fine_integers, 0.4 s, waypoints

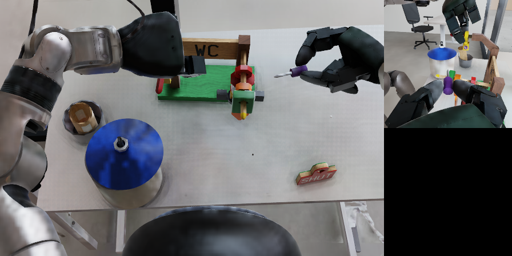R 380 -144 202, -23 94 -25, 97 24 -1, 12, tips -13 77 129, -13 98 127, -50 44 61. L 375 69 212, 18 2 -98, -4 -100 -3, 52, tips 31 55 123, 34 115 129, 53 42 46. Camera -8 5 766, 46 3 -89, 1 -100 -3
37971,-14410,20214,-11957,-15121,-9132,1186,-1293,7698,12885,-1301,9775,12684,-4997,4389,6133,37497,6901,21215,-31058,714,-2780,5172,3095,5463,12264,3356,11544,12854,5280,4155,4609

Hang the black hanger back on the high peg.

37970,-14422,20207,-11960,-15115,-9130,0,-1293,7728,12866,-1316,9825,12701,-4996,4390,6122,38339,7081,20935,-30853,579,-2884,5801,3076,5527,12263,3354,11534,12853,5280,4155,4607
